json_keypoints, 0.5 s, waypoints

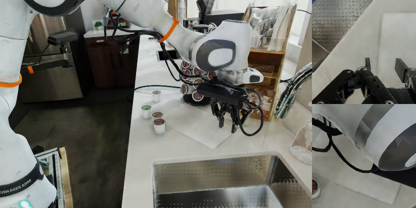R 651 -118 53, -1 -3 -100, -29 96 -3, 45. Camera 203 -564 493, 34 81 -49, 90 -42 -7
{"arm": {"points": [652.4, -114.1, 173.1, 660.5, -148.7, 54.0, 641.4, -86.8, 52.4]}}

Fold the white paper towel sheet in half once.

{"arm": {"points": [665.5, -113.4, 122.2, 674.8, -144.9, 2.3, 655.3, -82.8, 2.2]}}
